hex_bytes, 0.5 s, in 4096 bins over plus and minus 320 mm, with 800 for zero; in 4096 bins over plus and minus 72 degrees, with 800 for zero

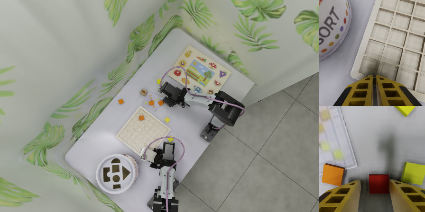R 55 1339 295, -26 94 20, 64 1 77, 39. L -52 1333 -29, -54 82 19, 33 0 94, 4. Camera 1352, 0 98 18, 100 0 0

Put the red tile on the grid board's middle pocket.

800805800800800800967800800800800800800F7C
